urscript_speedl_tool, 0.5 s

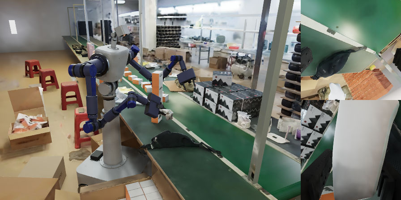R 97 613 1447, 76 55 35, -17 68 -71, 32. L 338 562 1855, 25 78 -57, 82 -49 -31, 81. Camera 1333, 0 34 94, 100 0 0

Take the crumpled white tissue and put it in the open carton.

speedl(in_tool([0.000, 0.209, -0.170, -0.37, -0.16, 0.06]), a=5) # right
rq_move(172) # right
speedl(in_tool([0.000, 0.000, 0.000, 0.00, 0.00, 0.00]), a=5) # left
rq_move(1) # left
